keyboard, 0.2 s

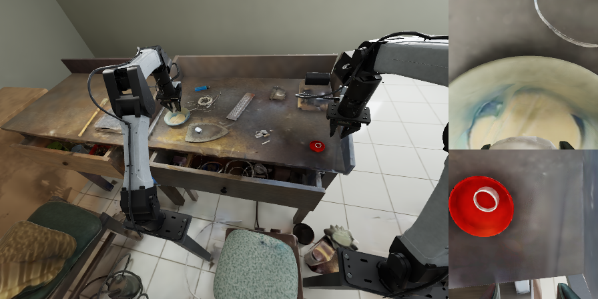R 303 458 387, -1 100 -2, 93 0 -36, 28. L -289 508 653, 0 100 0, 100 0 -5, 33. Camera 559, -10 79 61, 99 12 0

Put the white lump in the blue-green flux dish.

R> x1 L> f6 x33
